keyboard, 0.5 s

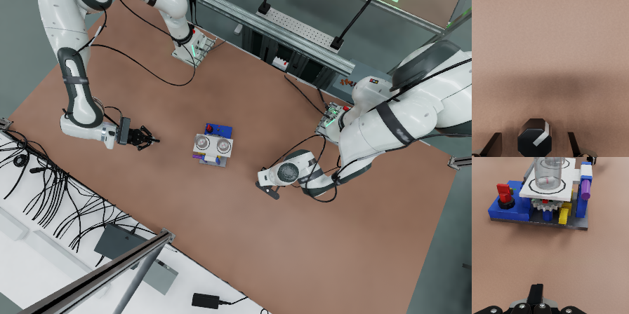R -415 866 255, 79 61 -2, -2 1 -100, 2. L 183 944 68, 0 100 0, -82 0 57, 64. Camera 971, 0 98 19, 100 1 0

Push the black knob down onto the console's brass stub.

R> d1 r1 x1 L> x40
